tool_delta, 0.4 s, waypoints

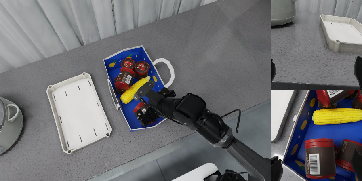R 34 602 216, -41 84 36, 72 5 69, 88. L -275 718 -93, -34 16 93, 93 -8 36, 99. Camera 793, -1 91 41, 100 1 0

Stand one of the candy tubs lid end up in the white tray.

R462504578499484496501 L534546530485465475500
